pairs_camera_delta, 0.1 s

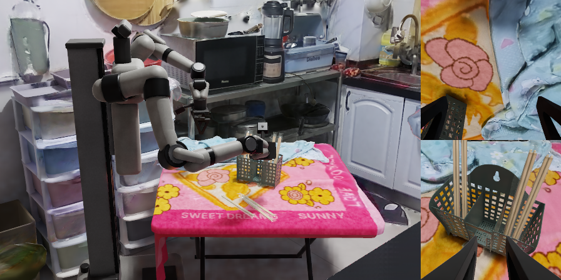R 207 53 1925, 9 14 99, 100 0 -9, 29. L -46 -51 2097, -1 94 35, -16 -34 93, 89. Camera 871, 0 -94 -34

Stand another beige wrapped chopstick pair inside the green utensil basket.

R: position x=-14 y=+16 z=-11 rotation rx=-8.7 ry=-3.3 rz=-4.1 grip=-10 | L: position x=+0 y=+0 z=+0 rotation rx=+0.0 ry=+0.1 rz=+0.1 grip=-1
